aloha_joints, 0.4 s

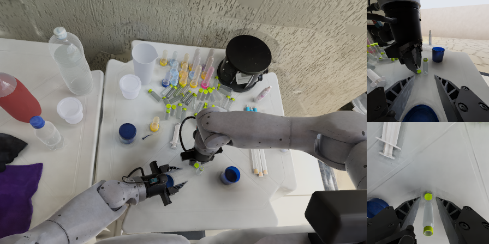R joints -31 -74 -15 -79 147 28 -64, 291 0 21, -14 -3 -99, 20 -98 0, 31. L joints 90 -38 -30 -85 -26 -29 -21, 240 62 50, 32 -88 -34, -94 -34 0, 42. Camera 58 197 880, 41 -16 -90, -5 -99 15
[1.565, -0.658, -0.522, -1.483, -0.447, -0.506, -0.369, 0.50, -0.549, -1.298, -0.261, -1.383, 2.561, 0.491, -1.122, 0.38]

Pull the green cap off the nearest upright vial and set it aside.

[1.565, -0.658, -0.522, -1.483, -0.447, -0.506, -0.369, 0.51, -0.560, -1.305, -0.266, -1.366, 2.550, 0.492, -1.110, 0.00]
